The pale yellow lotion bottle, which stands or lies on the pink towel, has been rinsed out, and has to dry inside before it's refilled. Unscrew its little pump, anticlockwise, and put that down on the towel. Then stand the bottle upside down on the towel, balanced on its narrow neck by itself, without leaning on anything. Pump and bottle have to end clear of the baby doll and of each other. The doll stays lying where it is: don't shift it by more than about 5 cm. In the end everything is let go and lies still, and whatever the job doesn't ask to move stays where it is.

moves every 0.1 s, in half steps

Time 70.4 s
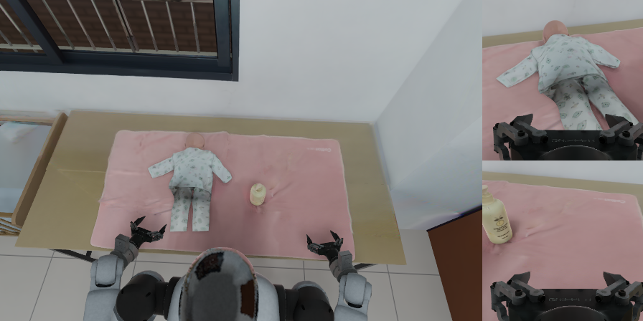C561 R584795322488562578599499516102e564751180 L411793338528556578594499467102e399743191

R493500508502496501500
R483500515502492501500
R464500531505484504493e554496515
R451498543507476505493e572498524
R437502557509468506488
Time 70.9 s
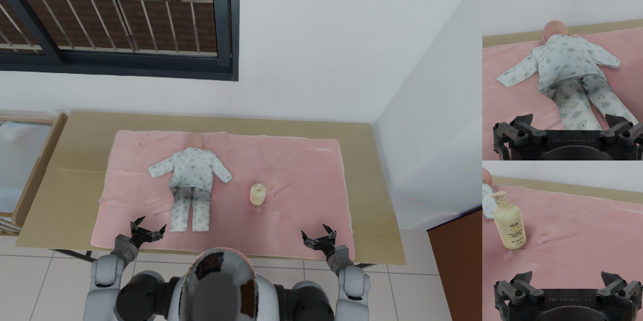C561 R576794329476558578596500529096e574752185 L411793338528556578594499467102e399743191

R423500571512464507492
R419500575514462508488
R419498575512460509492e594526593
R421500576512460509488e592522605
R421500576512460507491
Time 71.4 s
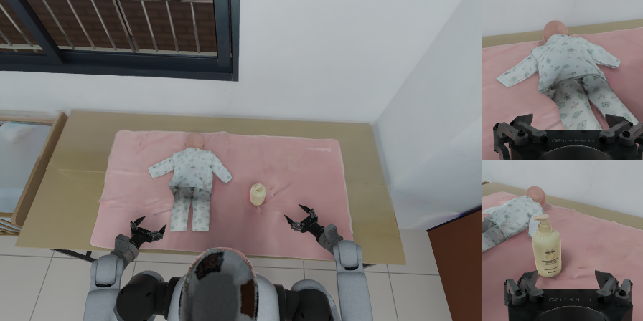C561 R556793348446546571580501560080e594759206 L411793338528556578594499467102e399743191

R419502574512462507488
R423500575512462507492
R435502567509468506490
R447502559507474503494
R463500539506482502494
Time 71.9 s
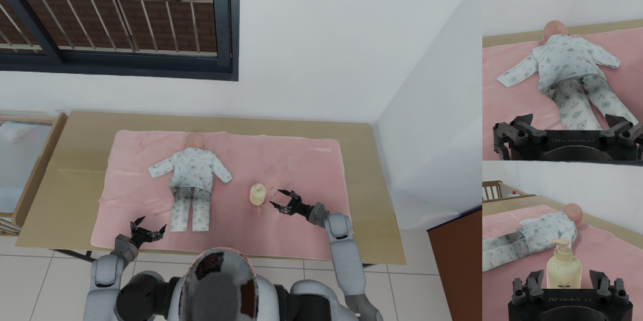C561 R539793364426537556559498580066e602767233 L411793338528556578594499467102e399743191

R476500527505488504500
R489502513501494503500
R496504505
hold
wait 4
R489506506
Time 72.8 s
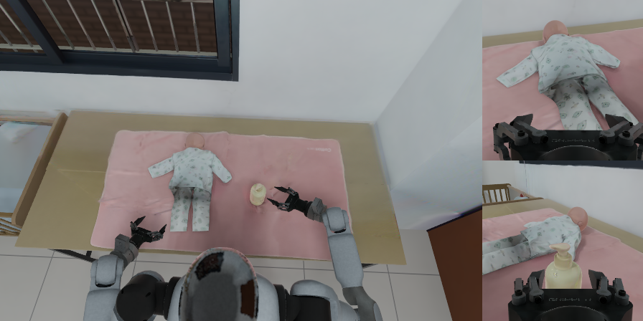C561 R536793366423536553556498583064e601768239 L411793338528556578594499467102e399743191

R477510515
R463514524500500500494
R460514525502502501494
R463510522
R478506513
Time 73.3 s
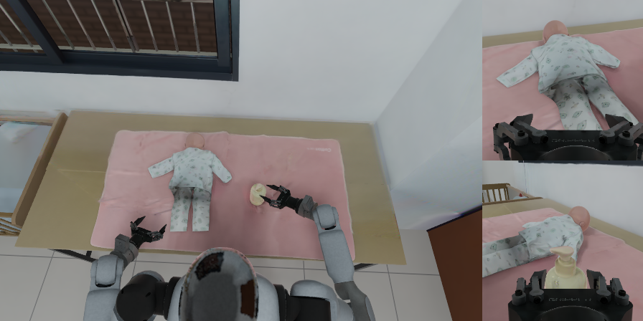C561 R528796371423535553556498583058e597772243 L411793338528556578594499467102e399743191

R484504513
R486508514
R482508512
R487506512
R489504511
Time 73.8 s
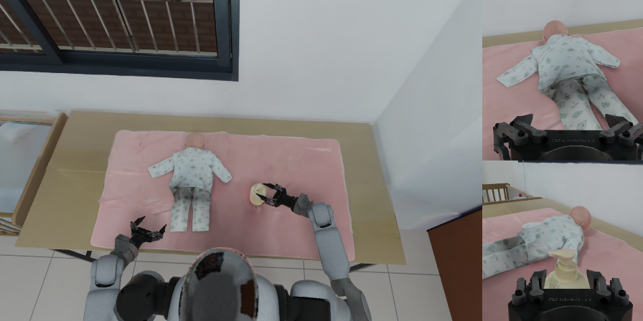C561 R524798373423535554556498583058e595774246 L411793338528556578594499467102e399743191

R492502510
R493504508
R491504507
R491504507
R496502505500500500460
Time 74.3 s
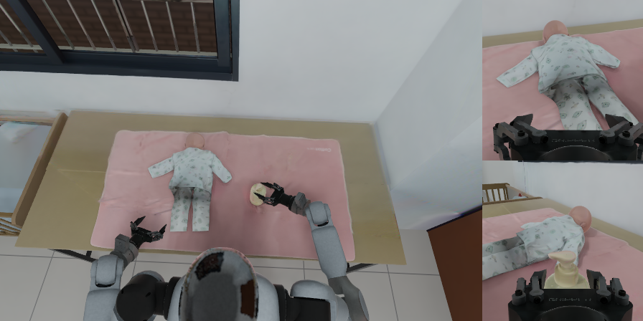C561 R522799375423535554556498583053e594775247 L411793338528556578594499467102e399743191

R500500504500500500460
R501500503500500500460
R502500501500500500468
R502500501500500500468
R502500501500500500468
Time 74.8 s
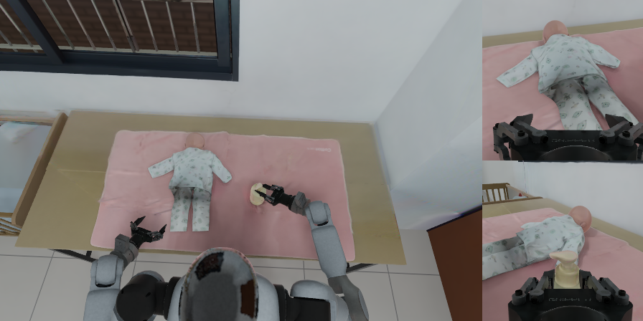C561 R522799375423535553556498583033e594775248 L411793338528556578594499467102e399743190

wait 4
R500488500 L506498502503502503500
R500478500 L511496504507506505500
R497456501497502501490 L526492506515512510500e485474494
R494436504496502505490 L534492507520516514500e484470492
R488428508489506513490 L546492508525522518500
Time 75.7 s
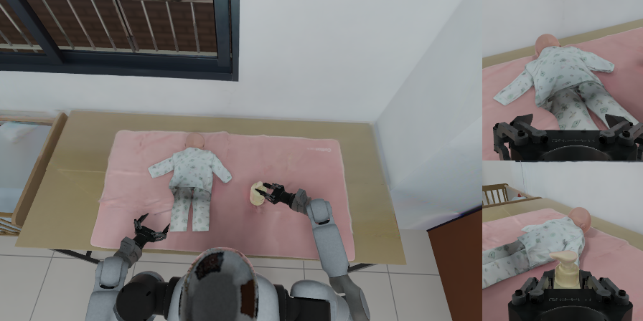C561 R522793375423537553558504581033e595775249 L416790340531548582590513459102e397740190

R487436510482508519490 L554486515532526523500
R479452509473510526490 L557486514534528524500
R478466513466514532490 L557486514534528524500
R476476512463514533490e504496517 L556488516534528524500
R476480512462514532490e567452522 L557486518534528524500
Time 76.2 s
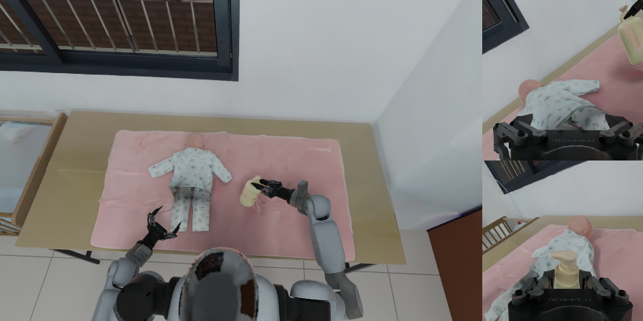C561 R517785377420532551560543567033e593776253 L431786344544530585571547447102e395741192

R482490508461512528490 L555486518534526524500
R481494505459512527490 L555484518534526524500
R476492506460512530490e544460524 L555484518534528524500
R476488506460512530490 L555482519534528524500
R477488508460514530490 L553484519534528524500
